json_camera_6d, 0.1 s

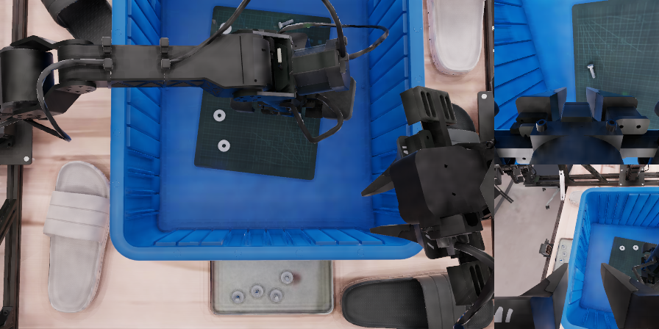R 124 43 444, -60 29 75, -17 -96 24, 31. L 93 -97 773, 39 8 92, -91 -12 40, 28. Camera 861, -2 -6 -100
{"right": {"position": [0.124, 0.043, 0.444], "rotation": [-0.783, -0.018, -0.622, -0.168, -0.956, 0.239], "gripper": 0.031}, "left": {"position": [0.093, -0.097, 0.773], "rotation": [-0.140, 0.990, -0.022, -0.909, -0.120, 0.399], "gripper": 0.028}}

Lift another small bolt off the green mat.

{"right": {"position": [0.124, 0.043, 0.444], "rotation": [-0.783, -0.018, -0.622, -0.168, -0.956, 0.239], "gripper": 0.032}, "left": {"position": [0.095, -0.110, 0.802], "rotation": [0.032, 0.993, -0.113, -0.953, 0.064, 0.297], "gripper": 0.028}}
